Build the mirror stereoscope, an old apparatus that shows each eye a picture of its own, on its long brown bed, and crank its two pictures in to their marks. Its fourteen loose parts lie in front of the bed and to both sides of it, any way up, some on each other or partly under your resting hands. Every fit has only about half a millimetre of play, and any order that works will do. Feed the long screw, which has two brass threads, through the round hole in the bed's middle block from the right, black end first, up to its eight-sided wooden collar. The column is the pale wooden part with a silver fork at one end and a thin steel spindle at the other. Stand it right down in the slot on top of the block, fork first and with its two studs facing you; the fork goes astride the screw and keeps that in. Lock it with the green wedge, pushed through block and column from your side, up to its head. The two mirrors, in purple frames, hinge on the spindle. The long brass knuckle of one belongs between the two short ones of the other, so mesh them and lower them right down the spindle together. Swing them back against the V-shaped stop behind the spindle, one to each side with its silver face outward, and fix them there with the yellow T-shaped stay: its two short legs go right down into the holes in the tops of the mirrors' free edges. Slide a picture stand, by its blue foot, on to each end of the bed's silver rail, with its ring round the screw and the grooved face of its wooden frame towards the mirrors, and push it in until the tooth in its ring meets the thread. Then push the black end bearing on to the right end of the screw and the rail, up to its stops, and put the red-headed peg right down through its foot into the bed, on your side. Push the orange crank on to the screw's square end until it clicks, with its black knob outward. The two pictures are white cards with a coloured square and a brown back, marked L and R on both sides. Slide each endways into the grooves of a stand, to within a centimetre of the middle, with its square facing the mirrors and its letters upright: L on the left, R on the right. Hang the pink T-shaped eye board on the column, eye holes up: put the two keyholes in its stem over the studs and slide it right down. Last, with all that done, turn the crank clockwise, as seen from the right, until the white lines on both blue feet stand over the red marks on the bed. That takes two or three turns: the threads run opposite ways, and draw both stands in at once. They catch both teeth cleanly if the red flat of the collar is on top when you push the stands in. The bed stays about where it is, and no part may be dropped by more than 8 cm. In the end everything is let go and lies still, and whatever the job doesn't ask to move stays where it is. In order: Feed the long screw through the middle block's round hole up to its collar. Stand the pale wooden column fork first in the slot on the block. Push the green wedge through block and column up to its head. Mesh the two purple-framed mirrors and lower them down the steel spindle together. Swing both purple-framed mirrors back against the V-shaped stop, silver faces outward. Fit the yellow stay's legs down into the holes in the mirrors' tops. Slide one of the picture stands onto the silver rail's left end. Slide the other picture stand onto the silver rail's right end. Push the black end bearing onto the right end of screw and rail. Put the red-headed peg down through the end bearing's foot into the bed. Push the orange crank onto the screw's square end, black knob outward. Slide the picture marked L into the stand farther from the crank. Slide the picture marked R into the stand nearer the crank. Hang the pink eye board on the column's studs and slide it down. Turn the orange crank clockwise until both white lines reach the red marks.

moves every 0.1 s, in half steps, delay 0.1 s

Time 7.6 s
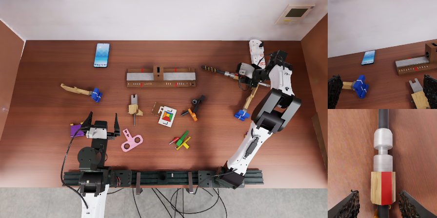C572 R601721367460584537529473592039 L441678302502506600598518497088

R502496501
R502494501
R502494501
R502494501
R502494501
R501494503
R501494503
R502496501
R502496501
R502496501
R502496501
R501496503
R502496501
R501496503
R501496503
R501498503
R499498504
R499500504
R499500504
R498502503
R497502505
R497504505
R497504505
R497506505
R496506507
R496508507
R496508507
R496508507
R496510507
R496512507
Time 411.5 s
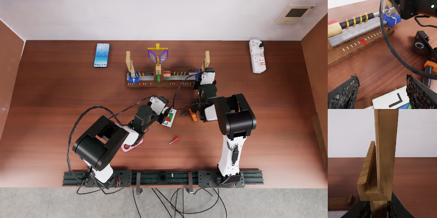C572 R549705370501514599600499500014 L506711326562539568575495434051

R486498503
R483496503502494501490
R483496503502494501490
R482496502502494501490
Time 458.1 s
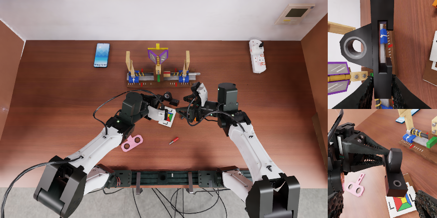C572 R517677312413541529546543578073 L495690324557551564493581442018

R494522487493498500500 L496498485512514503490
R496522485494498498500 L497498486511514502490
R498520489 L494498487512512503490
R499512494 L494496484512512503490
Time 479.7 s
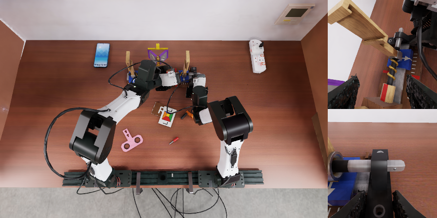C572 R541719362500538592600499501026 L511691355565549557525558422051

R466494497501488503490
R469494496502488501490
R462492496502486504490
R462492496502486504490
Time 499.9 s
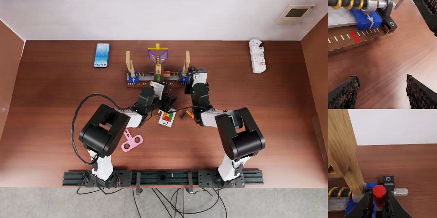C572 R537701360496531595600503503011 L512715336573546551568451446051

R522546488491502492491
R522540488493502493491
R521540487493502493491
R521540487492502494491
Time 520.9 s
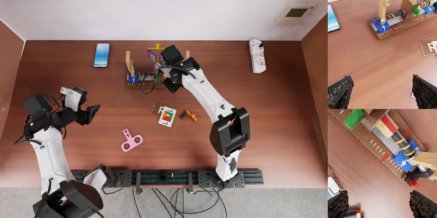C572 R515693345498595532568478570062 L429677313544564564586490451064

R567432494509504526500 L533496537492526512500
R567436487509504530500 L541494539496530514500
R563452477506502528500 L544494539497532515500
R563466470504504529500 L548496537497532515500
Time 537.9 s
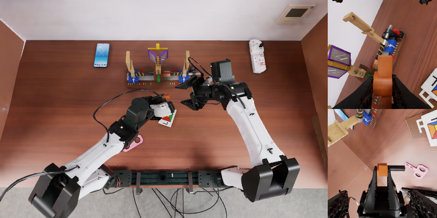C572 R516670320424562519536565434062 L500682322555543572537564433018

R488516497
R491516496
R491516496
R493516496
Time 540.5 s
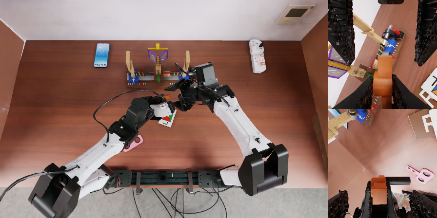C572 R506679321424562517537564433062 L500682322555543572537564433018

R502502501500502500460
R502500501502502501460
R500500500500502500460
R500498500500500500478
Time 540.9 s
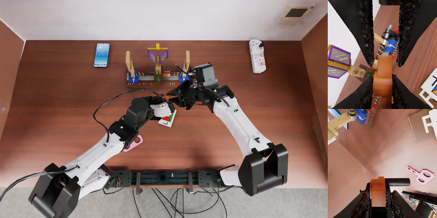C572 R506679322424562518537564433018 L500682322555543572537564433018

R501496498500500500488
R500496500500500500488
R500496500500500500488
R500496500
R500496500
R500496500
R500496500
hold
R500496500
R500496500
R500496500
R500496500
R499496502
R499496502
R499496502
R500496500
R500496500
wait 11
L499498502500500500515
L499500502500500500515
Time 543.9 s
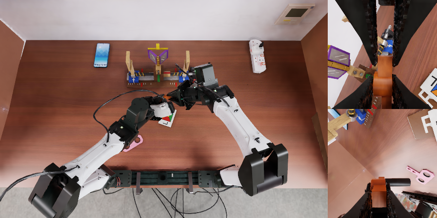C572 R506679322424563518537564432014 L501682322555544571537564432018

L500498500500500500512
R498496503 L503500499
R499496504 L504498498
R498496503 L504498498
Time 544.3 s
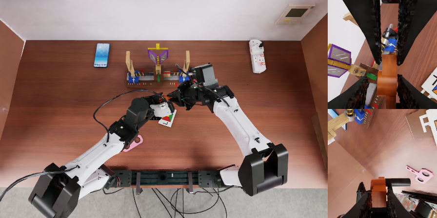C572 R506680321424563517537563432013 L500682322554544572538564433031

R498496503 L495494482498506499500
R498496503 L490490469499508502500
R499496502 L485484461499510502500
L490490469500508500500
L479492467498502499500
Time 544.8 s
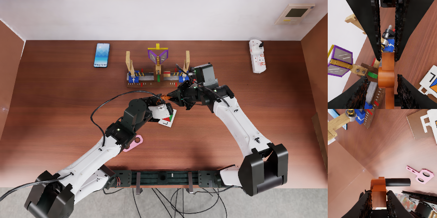C572 R506679321424563517537563432013 L499679319555543571536565433031

L466492461497498498500
L471490468
L482494483
L491514492
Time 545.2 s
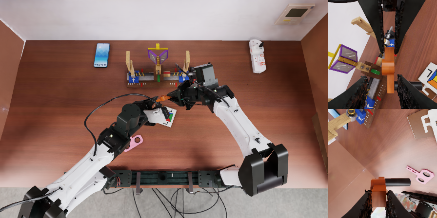C572 R506679321424563518537564432013 L495675315556541572537566434031

L493522493493498503500
L493522493494498501500
L493520493494498501500
L494514494
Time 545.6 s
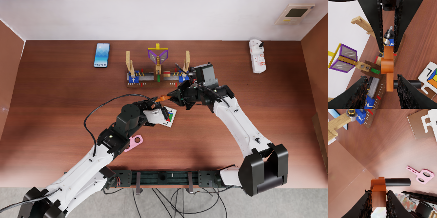C572 R506679321424563518537564432013 L495676315555542572536565433031

L497504498
hold
hold
hold
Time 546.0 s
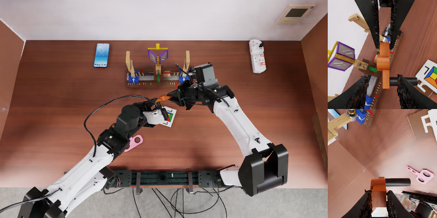C572 R506679321424563518537564432013 L495677314555543571537564433031

R520498523511502495490
R538494547521502487490
R540496548521502487490
R557518555519502479490
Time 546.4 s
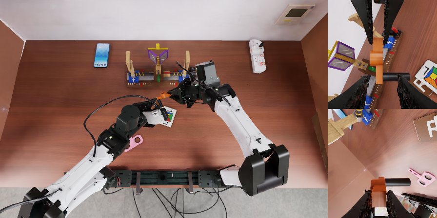C572 R507676325424562522538569438013 L495677314555543571537564433031

R567544554517502471490
R564552552513502470490
R566562549512500467490 L519492522499494494520
R568570546510498463490 L539484543495486489520
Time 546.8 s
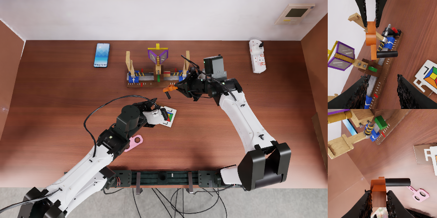C572 R514676332430565529545572446013 L495677314555543571537564433036

R564568538508500467490 L546480550496484488510
R571566538509498465490 L556468559498478482500
R577562539507498464490 L561468567498474477500
R577558539506498466490 L558478565497474479500
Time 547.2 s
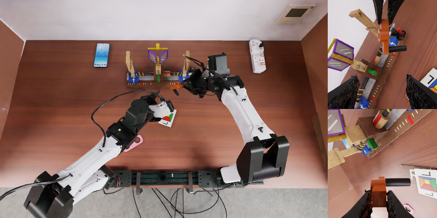C572 R522682338439572533555569453013 L500678321550544574546559434050

R583560538507496464490 L554490560496472478500
R588558537507494461490 L552494559496470478500
R585556535506494463490 L549496552497472479500
R584556532504492462490 L555502554498472477500
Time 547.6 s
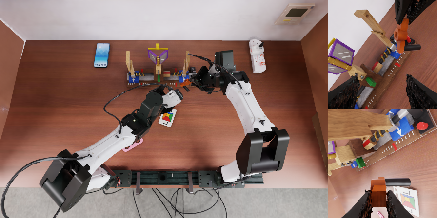C572 R533686344449577538566563460013 L507680331543544579560552439050

R584558530502490461490 L564504555499470473500
R579558526501490462490 L566506552501472474500
R573560527499488461490 L567514544499472473500
R569560527497488462490 L569518544500470471500
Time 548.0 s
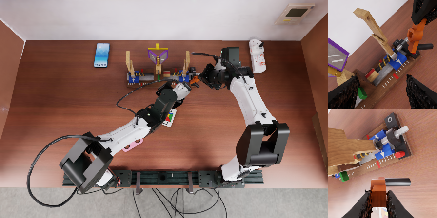C572 R543689350459582540578554468013 L515684338535541584572545448050

R562558527497488464490 L568518538502472472500
R556560528497486464490 L567530533502470472500
R550562529497486462490 L568536528503470471500
R544560527496486463490 L564536526504472472500
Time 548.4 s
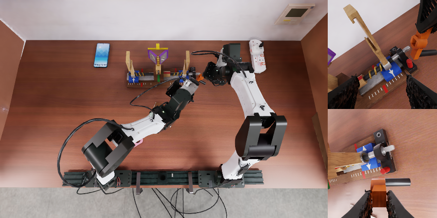C572 R548693355468586541587543477013 L525690344528538588584535458050

R540562527495486465490 L562544519504472472500
R534562528495486465490 L562548515506472470500
R531562526495486465490 L558548510504474472500
R529564524493486464490 L555558503504474472500
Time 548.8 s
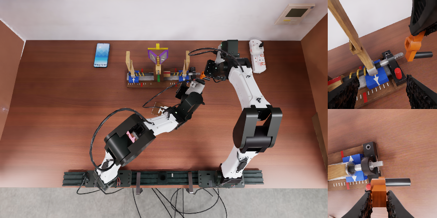C572 R552697361478588541594530486013 L533699347520533592593524471050

R524562526493484464490 L552558498506474470500
R522562524492484466490 L550558497507474471500
R521556512492490473490 L536542493506482477500
R517554507489492476490 L529534493506484480500
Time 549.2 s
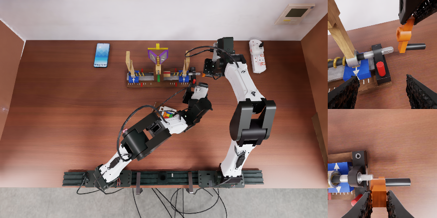C572 R554701367487590541598517495013 L540709348513530594598513482050

R513552506491492477490 L528526494507486483500
R509552508490492479490 L531530494507488483500
R509552504489494481490 L529534488506490487500
R512548501489496483490 L525530488504492491500
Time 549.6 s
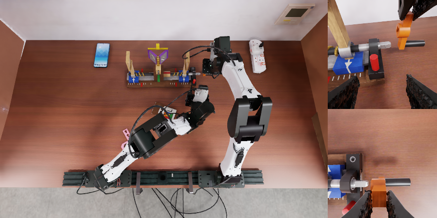C572 R554703369491591541600509501013 L542713348509527596599505489050

R508546496490500486490 L521516490504494493500
R502544494489502488490 L519506493503498495500
R494544494489502491490 L518504495
R493544493489502491490 L519504493
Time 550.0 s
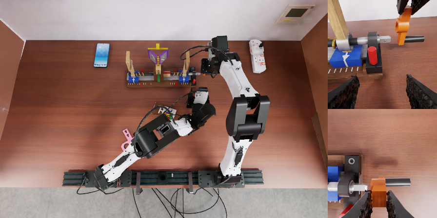C572 R553704370494591542600505504013 L543716347507526596600503492050

R496544492489504491490 L519504493
R503544492489504491490 L519504493
R507542493488506492490 L516506494
R512542493490506493490 L511508495
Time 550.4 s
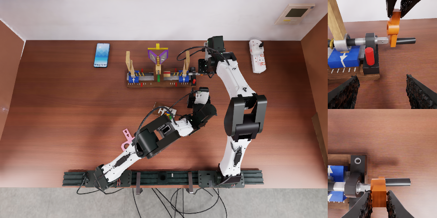C572 R551704370494591542600504506013 L544715347507525597600501492050

R513542492490506493490 L504504498
R511542491489506495490
R514542490489506495490
R511538491489506495490
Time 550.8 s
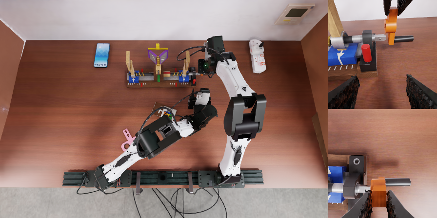C572 R551706370495591541600503505013 L545716346507525597600502492050

R507524493493506496490
R505510496
hold
hold
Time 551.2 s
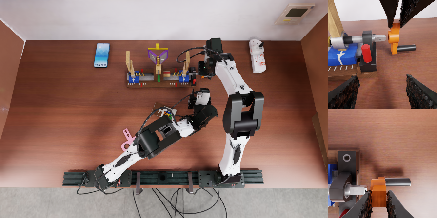C572 R552710370498593537600501503013 L545716346507525597600502492050

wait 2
R498500499
R499498497
R499500497
R498500496
R497500498
R497500498
R497500498
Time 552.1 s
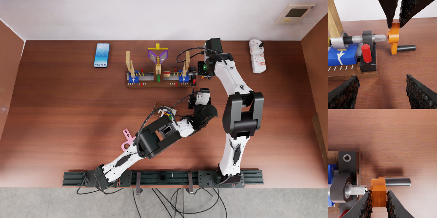C572 R552710369499593537600501502013 L545716346507525597600502492050

hold
R497500498
hold
hold
R497500498
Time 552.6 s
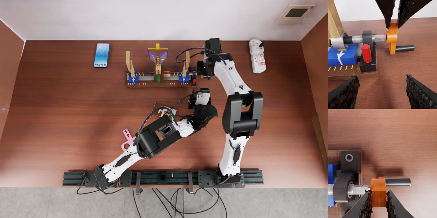C572 R551710369498593537600501503013 L545716346507525597600502492050

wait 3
R499498497
R498498499
hold
R500500500
R500500500
hold
R500502500
R498502499
hold
R498500499
R499500497
R499498497
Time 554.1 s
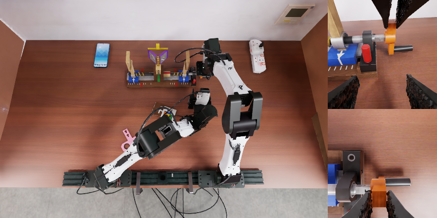C572 R550710369499593537600501502013 L545716346507525597600502492050

R498498496
hold
R499498497
R500498500
hold
R499498502
hold
hold
R499500502
R499498502
R500498500
R497498501
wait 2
R497498501
hold
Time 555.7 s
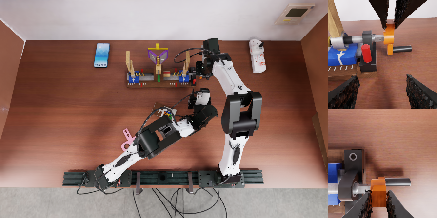C572 R550710369499593537600500502013 L545716346507525597600502492050

R496498502
R496498502
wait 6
R501498503
hold
hold
R499500502
R497500501500498500490
R494500501
R492498502501496503490
R489498502
R487498501
R487498501501494503490
R480498501501494503490
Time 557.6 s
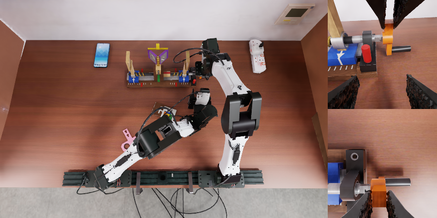C572 R549710369499593537600500503013 L545716346507525597600502492050

R476500501501494503490
R476500501501496503490
R474500502
R470500502501498503490
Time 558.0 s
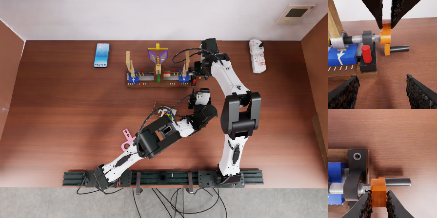C572 R548709369499593537600500503013 L545716346507525597600502492050

R470500502
R466500501
R458500501500494507490
R458500501502494508490
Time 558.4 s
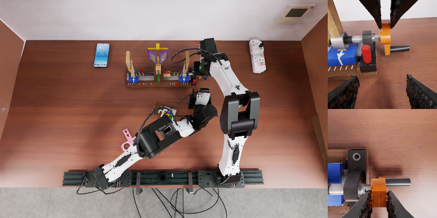C572 R548709369502593537600498502013 L545716346507525597600502492050

R454498500501492510490
R448498499501490513490
R447498500501488513490
R441498499501488513490
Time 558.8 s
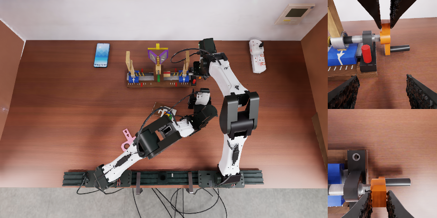C572 R548709369503593537600497501013 L545716346507525597600502492050

R436498498502486516490
R436498498502486516490
R430496497501486517490
R423496497501484520490
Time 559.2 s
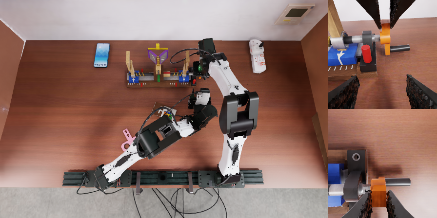C572 R548709369504593537600496501013 L545716346507525597600502492050

R425496498501484520490
R432496498501486517490
R430494497501484520490
R430494497501484520490
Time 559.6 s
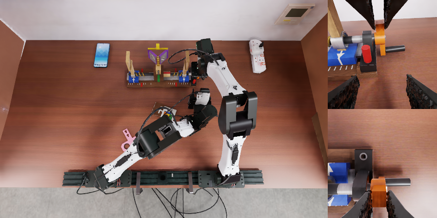C572 R545709369502593537600496502013 L545716346507525597600502492050

R430494497499484519490
R430494497499484519490
R432494498501484520490
R430494497502484518490
R430494497502484518490
R431494495501484520490
R431494495501484520490
R430494497501484520490
R437496497501486517490
R443496495502488516490
R449496497500488514490
R455496496501490513490
R500500500500500500490
hold
hold
R496500499
R496500499
R498500499
R500500500500500500490
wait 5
R500500500500500500528
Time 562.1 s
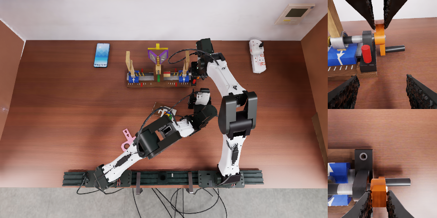C572 R545709369502593537600496502013 L545716346507525597600502492051

R500500500500500500527
R500500500500500500519
hold
hold
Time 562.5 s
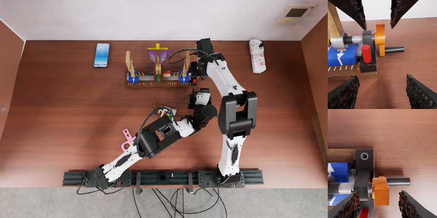C572 R545709369502593537600497503039 L545716346507525597600502492051

hold
R496472495503500499500
R490442493507500500500
R492424487507500500500
R497406483510502499500
R505408482510502499500
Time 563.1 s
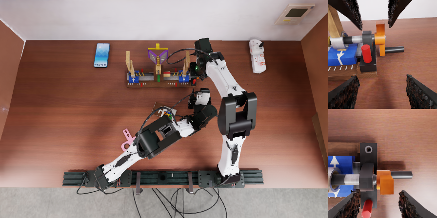C572 R544707366502594534600497504039 L545716346507525597600502492051

R511422481507502500500
R509448487
R509464494
R507472497
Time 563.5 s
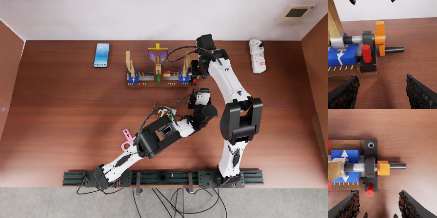C572 R544699363502594535600497503039 L545716346507525597600502492051

R507472497
R507472497
R507472500
R506476499
R506484499
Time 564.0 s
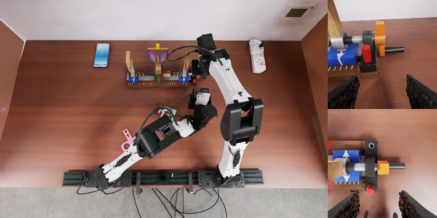C572 R544697363502593536600497503039 L545716346507525597600502492051

R506494499
R506502499
R504504498
R503506499
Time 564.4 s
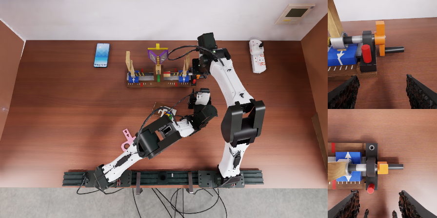C572 R544695363502593538600497503039 L545716346507525597600502492051

R503506499
R501506498
R501506498
R501504498
R499504497
R498504499
R501504498
R501504498
R501504498
R498504499
R499504497
R498504499
R501504498
R501504498 L477482506497504508500
R501504498 L455464513493508514500
R501504498 L441448516492512519500
